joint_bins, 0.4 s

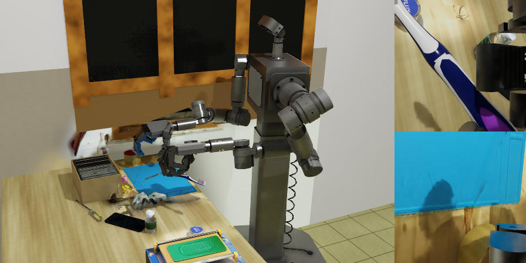R joints -87 96 -139 100 114 39 50, 536 -135 96, 14 11 -98, -96 27 -11, 59, tips -59 -57 142, -74 -125 141, -51 -144 139, -6 -90 63. L joints -58 -120 -80 120 -45 3 -87, 447 261 159, 9 6 -99, 83 55 11, 5, tips -56 92 118, -58 118 115, -22 97 89, -11 105 33. Camera 530 1773 889, -10 -93 -34, -99 11 0

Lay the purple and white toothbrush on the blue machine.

129 129 125 128 130 130 125 128 128 128 128 128 128 128 128 128 128 128 128 128 128 125 119 133 126 129 127 0 128 128 128 128 128 128 128 128 128 128 128 128
